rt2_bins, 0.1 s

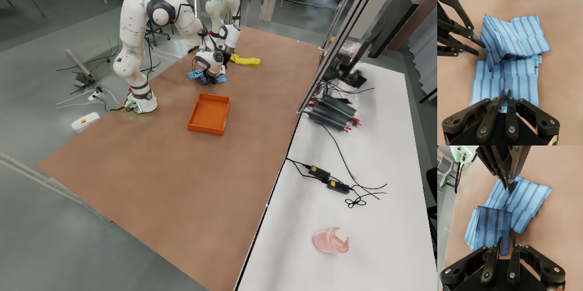R 244 -69 27, -39 36 -85, 90 -4 -43, 29. L 260 86 29, -21 -27 -94, -78 63 0, 12. Camera 873 -1142 877, -24 53 -81, 88 48 5

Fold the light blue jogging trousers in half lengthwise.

0 128 128 128 128 129 128 255 128 128 128 128 128 128 254
